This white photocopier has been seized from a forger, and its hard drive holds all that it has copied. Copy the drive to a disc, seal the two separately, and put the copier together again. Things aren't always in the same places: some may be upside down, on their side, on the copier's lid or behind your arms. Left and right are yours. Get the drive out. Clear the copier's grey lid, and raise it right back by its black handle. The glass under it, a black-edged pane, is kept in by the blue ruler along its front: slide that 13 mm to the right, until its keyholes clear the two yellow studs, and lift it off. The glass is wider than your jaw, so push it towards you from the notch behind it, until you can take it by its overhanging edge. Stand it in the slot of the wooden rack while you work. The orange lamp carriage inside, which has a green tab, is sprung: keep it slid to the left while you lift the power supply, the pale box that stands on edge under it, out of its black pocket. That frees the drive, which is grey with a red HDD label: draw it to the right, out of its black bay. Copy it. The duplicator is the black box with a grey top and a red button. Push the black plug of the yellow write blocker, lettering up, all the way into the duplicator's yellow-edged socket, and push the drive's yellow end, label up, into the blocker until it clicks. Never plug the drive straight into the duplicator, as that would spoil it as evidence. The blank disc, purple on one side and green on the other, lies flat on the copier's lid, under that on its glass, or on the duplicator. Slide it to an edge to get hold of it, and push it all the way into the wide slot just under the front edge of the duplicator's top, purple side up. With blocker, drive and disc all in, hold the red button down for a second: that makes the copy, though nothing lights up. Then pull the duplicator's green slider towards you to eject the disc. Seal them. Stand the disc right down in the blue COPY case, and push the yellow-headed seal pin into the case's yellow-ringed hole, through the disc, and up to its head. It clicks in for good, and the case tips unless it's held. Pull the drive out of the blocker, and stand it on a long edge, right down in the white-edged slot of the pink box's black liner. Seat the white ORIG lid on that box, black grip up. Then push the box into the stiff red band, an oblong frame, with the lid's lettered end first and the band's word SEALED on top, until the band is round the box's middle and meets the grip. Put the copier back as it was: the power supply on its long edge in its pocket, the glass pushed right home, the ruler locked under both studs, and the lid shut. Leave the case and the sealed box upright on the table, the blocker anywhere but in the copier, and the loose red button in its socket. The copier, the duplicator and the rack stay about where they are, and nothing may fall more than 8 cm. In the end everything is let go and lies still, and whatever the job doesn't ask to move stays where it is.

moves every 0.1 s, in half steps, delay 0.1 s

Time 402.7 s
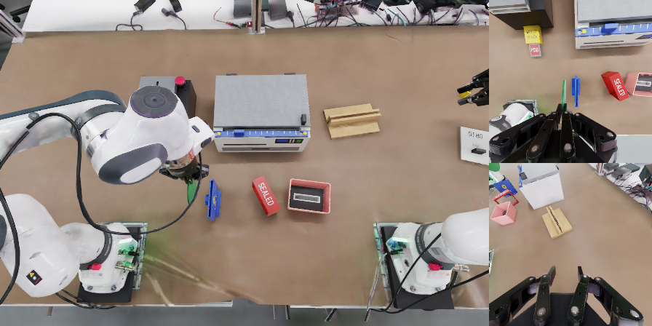C571 R686695380447584509534512593049e655576296 L458675300493599489600506495004e370567243

R569526509501526516500 L563496474466498489497
R576530512502528516500 L554492476473502491497
R581534514505532517500 L545488477479504493497
R568532512504528513500 L543484475482506495497
